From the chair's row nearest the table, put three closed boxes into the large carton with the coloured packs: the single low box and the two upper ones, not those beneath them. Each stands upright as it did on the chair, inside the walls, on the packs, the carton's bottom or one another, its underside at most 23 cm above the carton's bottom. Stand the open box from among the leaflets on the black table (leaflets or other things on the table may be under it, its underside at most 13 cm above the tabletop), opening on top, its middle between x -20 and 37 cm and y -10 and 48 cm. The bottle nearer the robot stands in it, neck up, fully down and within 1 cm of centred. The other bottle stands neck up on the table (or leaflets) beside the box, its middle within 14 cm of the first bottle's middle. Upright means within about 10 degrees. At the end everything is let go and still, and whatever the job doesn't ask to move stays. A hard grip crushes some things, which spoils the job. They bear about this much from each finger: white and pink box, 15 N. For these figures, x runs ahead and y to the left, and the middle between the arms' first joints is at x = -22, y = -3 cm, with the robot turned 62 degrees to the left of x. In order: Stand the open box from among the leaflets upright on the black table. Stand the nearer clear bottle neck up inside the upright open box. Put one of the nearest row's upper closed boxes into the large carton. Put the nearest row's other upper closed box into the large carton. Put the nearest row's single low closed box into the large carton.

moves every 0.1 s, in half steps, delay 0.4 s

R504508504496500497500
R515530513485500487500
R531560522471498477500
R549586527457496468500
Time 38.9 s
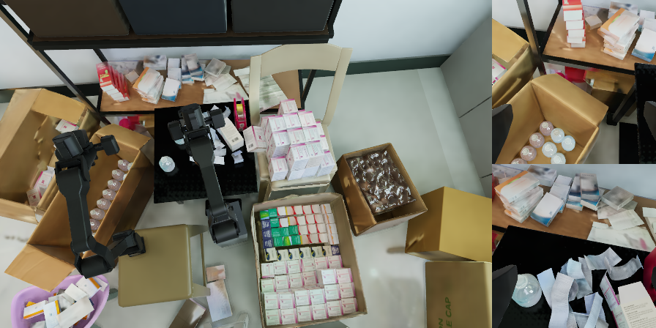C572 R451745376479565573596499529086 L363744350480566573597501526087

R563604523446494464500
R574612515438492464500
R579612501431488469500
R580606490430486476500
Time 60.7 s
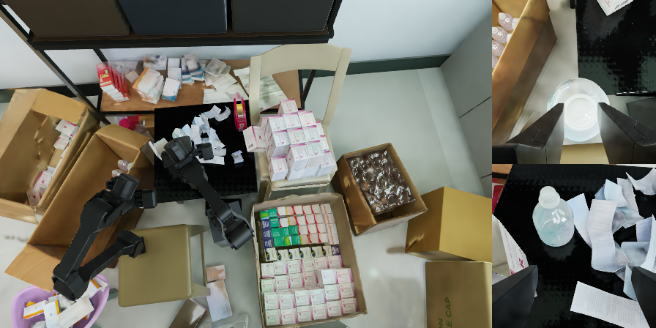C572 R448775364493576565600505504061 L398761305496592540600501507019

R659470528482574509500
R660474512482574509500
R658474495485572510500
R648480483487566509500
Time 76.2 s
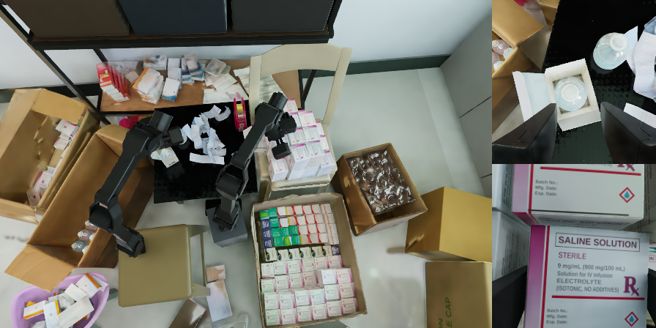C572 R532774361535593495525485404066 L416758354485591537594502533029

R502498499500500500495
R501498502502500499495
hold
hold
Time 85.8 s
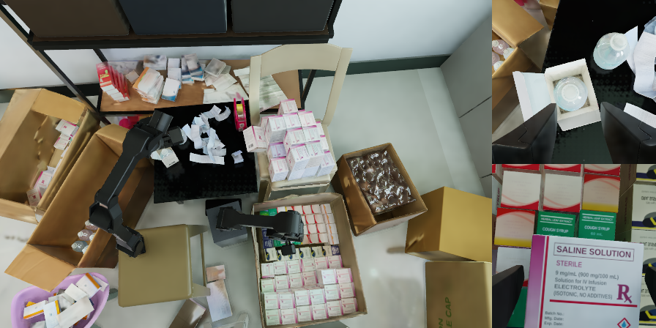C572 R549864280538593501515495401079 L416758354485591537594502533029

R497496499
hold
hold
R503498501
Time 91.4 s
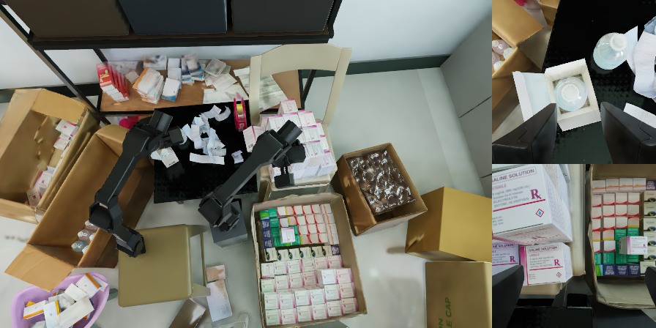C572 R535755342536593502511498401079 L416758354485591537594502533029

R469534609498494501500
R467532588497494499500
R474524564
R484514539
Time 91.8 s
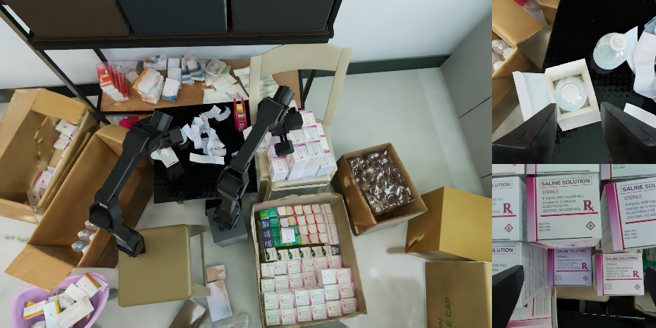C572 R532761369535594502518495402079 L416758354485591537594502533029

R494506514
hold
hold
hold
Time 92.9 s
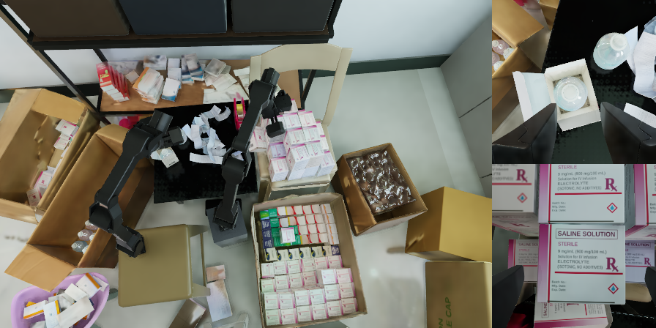C572 R527766380536593501520494402079 L416758354485591537594502533029

R500522500
R500520500
R500524500
R500522500
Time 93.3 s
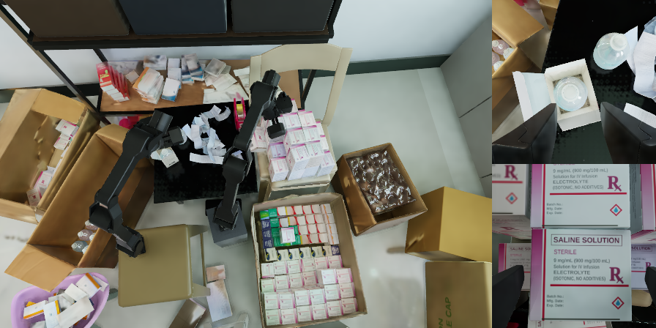C572 R529772380536593498519491402079 L416758354485591537594502533029

R500510500500500500495
R500500500500500500495
R500500500500500500495
R500500500500498500495
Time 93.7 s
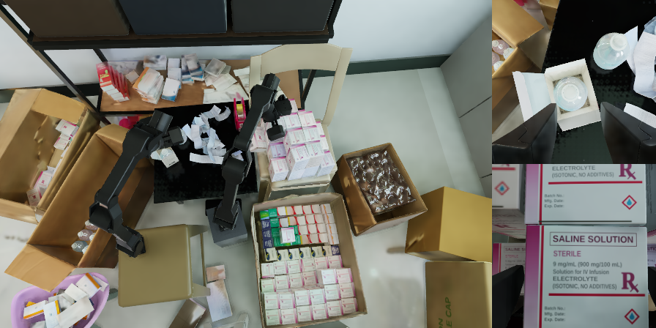C572 R529776380536593498520491402079 L416758354485591537594502533029

R500500500500498500495
R500500500500500500495
R498500501500500500495
R500500500500500500495
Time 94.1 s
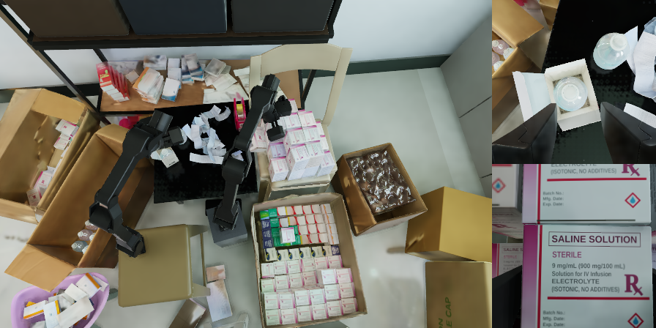C572 R529776380536593498520491402065 L416758354485591537594502533029

R500498500500500500495
R500500500500500500495
hold
hold
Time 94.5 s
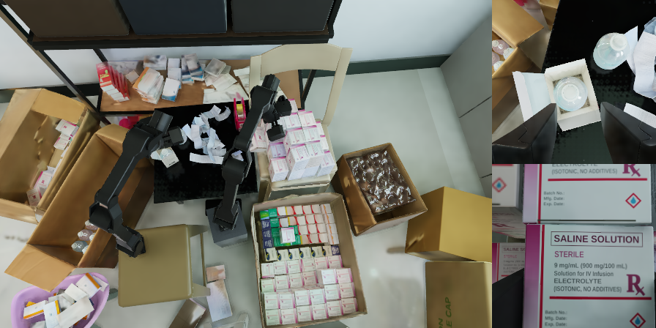C572 R529776380536593499520491402061 L416758354485591537594502533029

hold
R495490498
R491480495
R488470495503500501500
R490472494
R485478492504500500500
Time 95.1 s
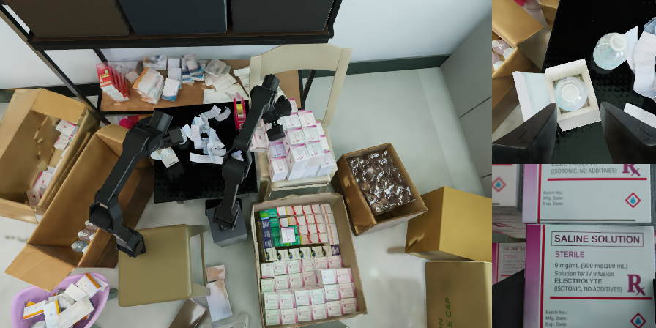C572 R528775380536593498520490403060 L416758354485591537594502533029

R481482489
R478482486504500500500
R480484487505500502500
R480484487
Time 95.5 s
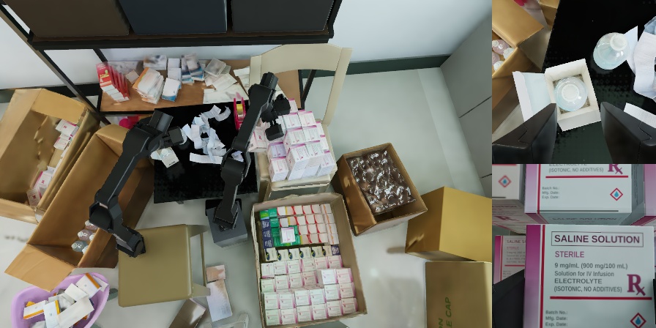C572 R525770378536593500520492402060 L416758354485591537594502533029

R478484486504500500500
R478482486506500499500
R480484487
R488490495
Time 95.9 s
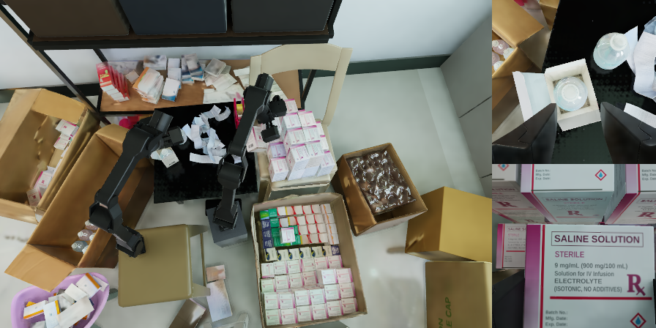C572 R522768376535594502520495402060 L416758354485591537594502533029

R495496498
hold
hold
hold
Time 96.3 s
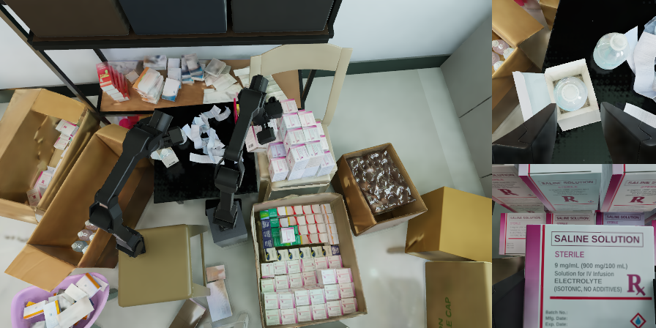C572 R518765374535593504520497402060 L416758354485591537594502533029

R504498496501500502500
R513494485
R521492465500496504500
R525490447500492504500
R531488431498490505500
R532486420500490504500
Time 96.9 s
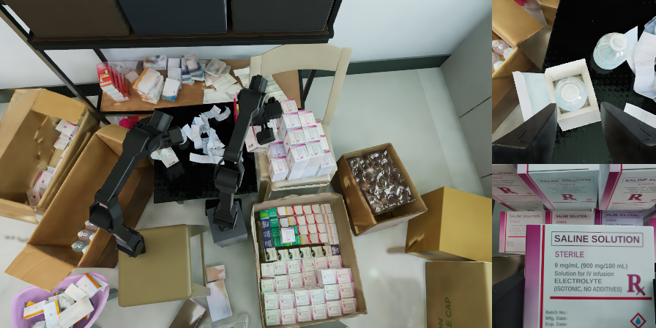C572 R519764372535594505520498402060 L416758354485591537594502533029

R529488410501488506500
R523490402503486505500
R516494396502486504500
R507496396503484501500
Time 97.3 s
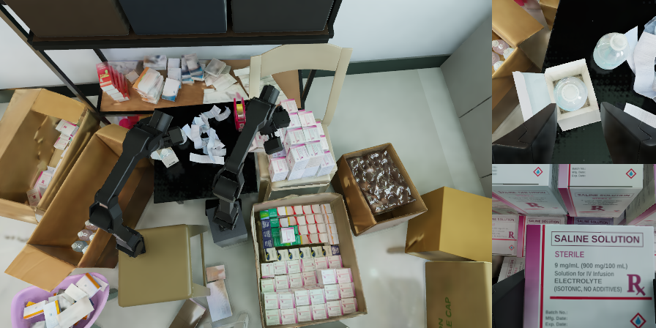C572 R526761357530595507526499403060 L416758354485591537594502533029

R499502398504484498500
R490506402504482496500
R482510410504482496500
R477514422505484493500
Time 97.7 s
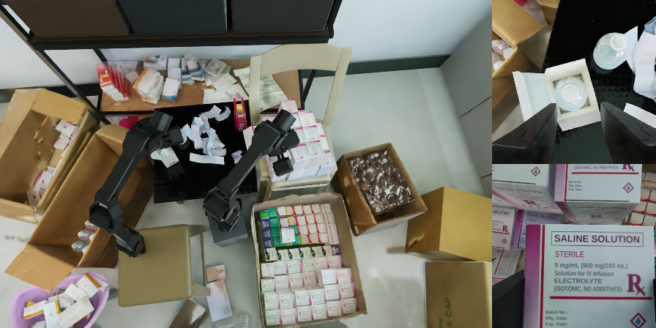C572 R529760339527596511534501406060 L416758354485591537594502533029

R475516432505484491500
R474518444504486489500
R475520454502488490500
R478518464502488490500
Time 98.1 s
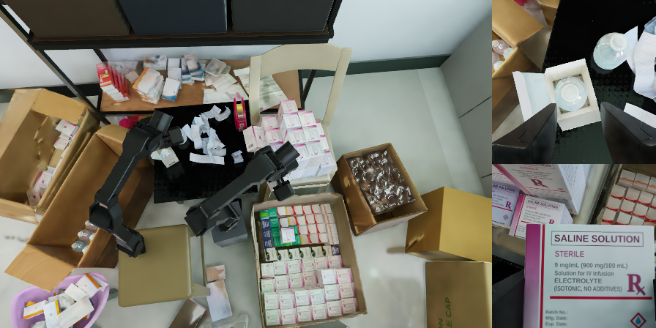C572 R526761320528594518544504410060 L416758354485591537594502533029

R482516473500490491500
R487512482499494494500
R491508491500496496500
R496502497
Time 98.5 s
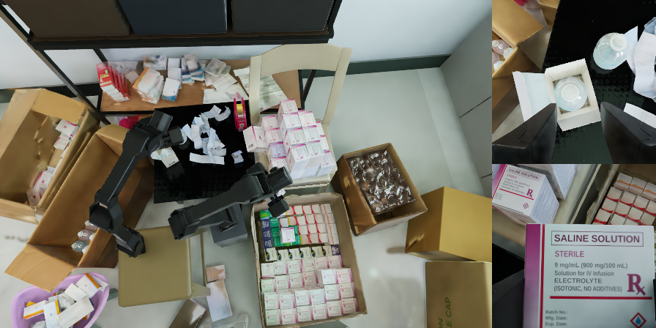C572 R521765311533592523552503415060 L416758354485591537594502533029

hold
hold
hold
hold
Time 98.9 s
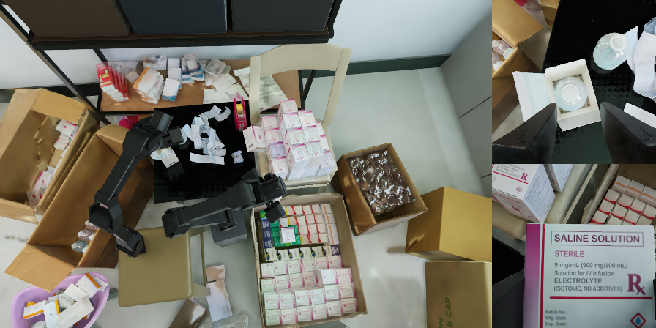C572 R519767308535590524555501417060 L416758354485591537594502533029

R504500500
R516504501
R533510504500504500500
R549518505501506502500
R563528507499506503500
R576536505501508502500
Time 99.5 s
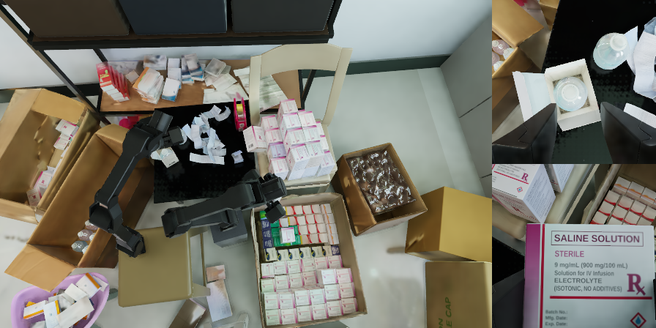C572 R521767308536590524555501416060 L416758354485591537594502533029

R586546502501510502500
R592556497499512503500
R595566493499512503500
R596580486501514502500
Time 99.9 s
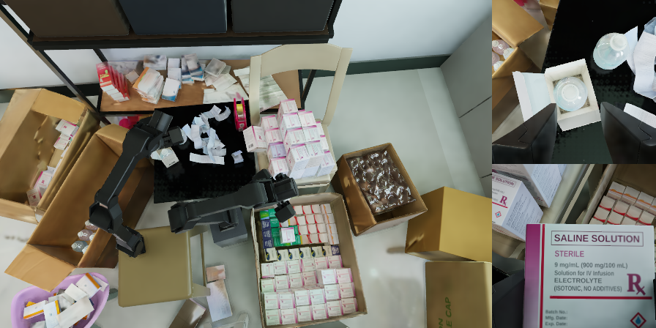C572 R532772309536590523551502414060 L416758354485591537594502533029

R595592480501514502500
R589602476501514502500
R579612470501514502500
R570618465500516500500
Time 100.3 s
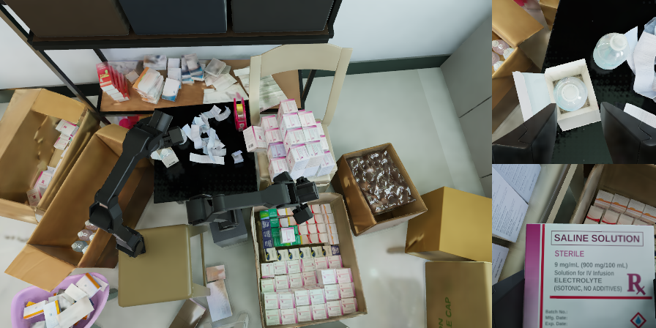C572 R551785308537591520543502410060 L416758354485591537594502533029

R557622461499516503500
R542624459501514502500
R530624456501514502500
R517622458501514502500
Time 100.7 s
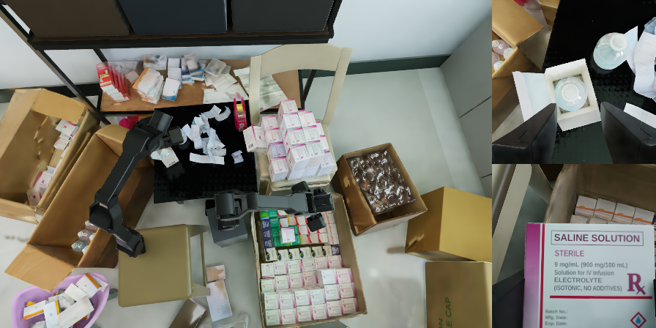C572 R567807302538591517534503406060 L416758354485591537594502533029

R505618460501514502500
R494610461501512502500
R487600464501512502500
R480590470501510502500
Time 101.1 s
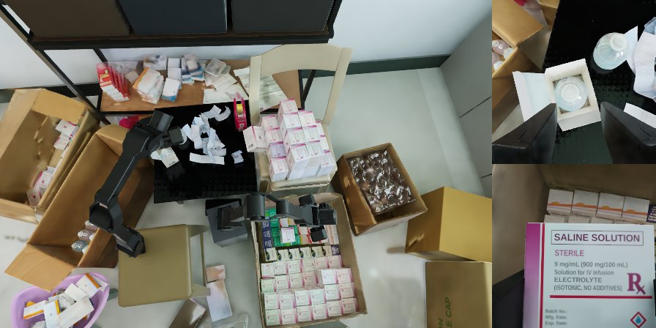C572 R574832294538592513524504403060 L416758354485591537594502533029

R477578476501510502500
R477564480501508502500
R480550483500506500500
R483536488500504500500
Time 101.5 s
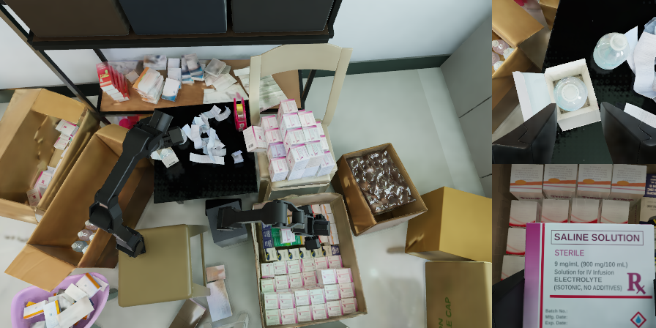C572 R571852286538592510516504401060 L416758354485591537594502533029

R488522495
R493510499
hold
hold
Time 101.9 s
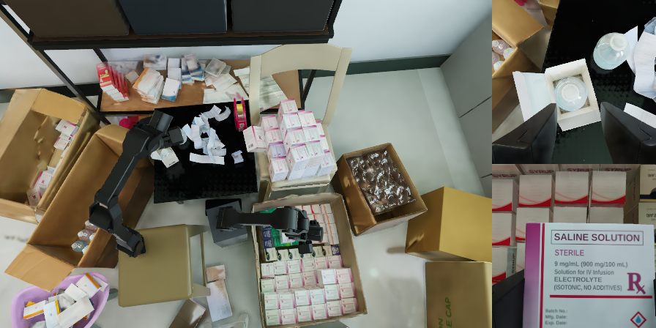C572 R568862283539592508511505401060 L416758354485591537594502533029

hold
hold
hold
R499512498
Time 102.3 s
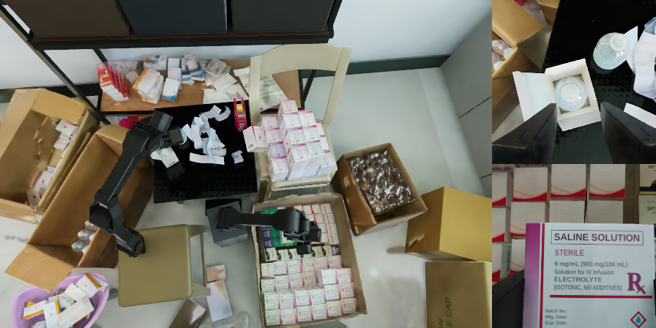C572 R567863283538592508511505401060 L416758354485591537594502533029

R497522499
R500526500
R504512500
R504506498
R502506499
R501508502
R502508499
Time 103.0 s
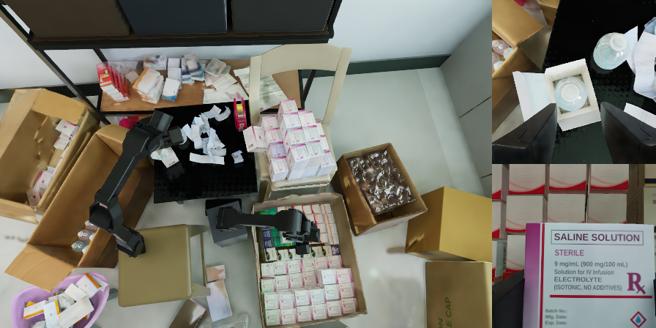C572 R566867283538592508510505401060 L416758354485591537594502533029

R502504499500502500508
R502502499499500498508
R502500499499500498517
R500500500500500500511
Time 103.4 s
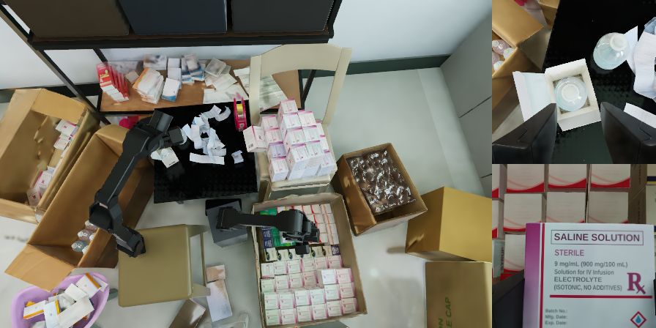C572 R566869283538592508511505401060 L416758354485591537594502533029

R498488501501500502505
R499476498
R500470500
R500472500
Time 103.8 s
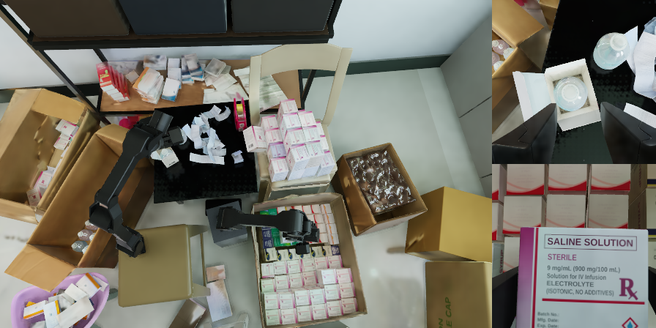C572 R567868283539592508511505401080 L416758354485591537594502533029

R500470500
R500472500
R500482500
R500494500
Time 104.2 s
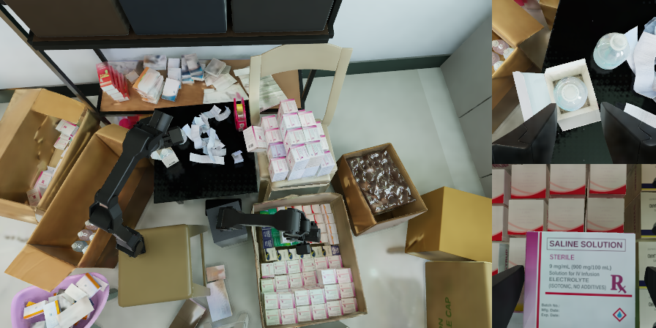C572 R567864283538592508510505401078 L416758354485591537594502533029

hold
hold
hold
R501496502
